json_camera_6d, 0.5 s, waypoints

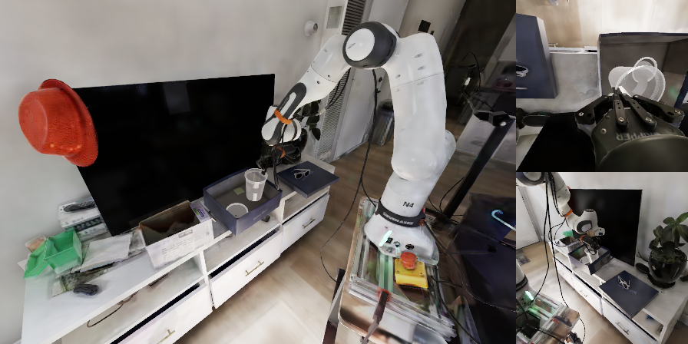R 31 1 1063, -17 84 52, -73 25 -64, 3. Camera 742, 3 -85 -53
{"arm": {"position": [0.031, 0.001, 1.063], "rotation": [0.666, 0.487, -0.566, -0.727, 0.249, -0.640], "gripper": 0.003}}

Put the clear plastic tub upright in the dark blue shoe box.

{"arm": {"position": [0.027, 0.019, 1.075], "rotation": [0.674, 0.497, -0.546, -0.713, 0.246, -0.657], "gripper": 0.000}}
